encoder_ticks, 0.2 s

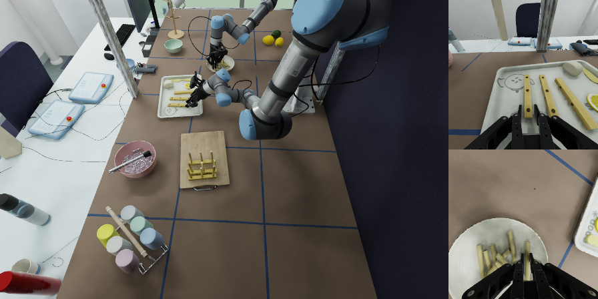R joints 39 -69 91 -68 112 -58, 494 -276 24, 10 6 -99, 86 50 12, 16. L joints -27 -135 -66 -128 -64 -69, 631 96 27, 73 0 -68, 0 -100 -1, 32. Camera 357 1109 1015, 3 -57 -82, -100 -4 -1
2490,1268,3084,1271,3324,1393,16,1736,515,1298,595,1324,1261,32

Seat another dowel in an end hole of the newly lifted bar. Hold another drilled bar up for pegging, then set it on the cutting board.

2489,1270,3076,1277,3323,1394,16,1732,503,1329,575,1320,1263,32
